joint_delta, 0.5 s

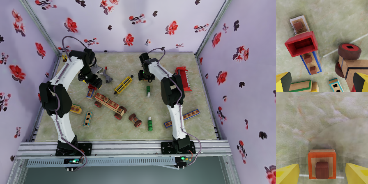R joints 20 136 111 -52 3 15, 485 -133 19, 25 3 -97, 9 -100 -1, 57. L joints -12 116 106 -82 3 17, 370 216 125, -4 -4 -100, -48 -88 6, 78. Camera -121 -44 912, 48 -3 -88, -2 -100 2

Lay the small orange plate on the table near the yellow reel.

R500500499504500500499 L520525483557469382500
